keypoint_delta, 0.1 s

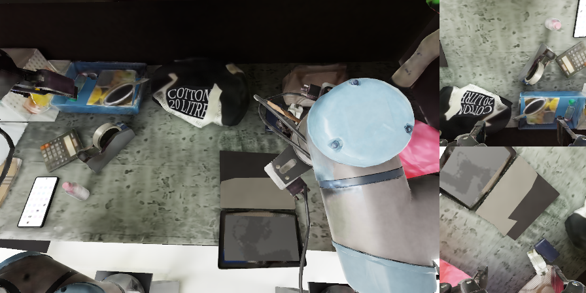R 166 449 235, 16 91 39, -61 -22 76, 78. L -327 345 309, 3 88 48, -100 -1 7, 87. Camera 774, -1 88 48, 100 2 0

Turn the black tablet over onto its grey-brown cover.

R412556439475508475545499498
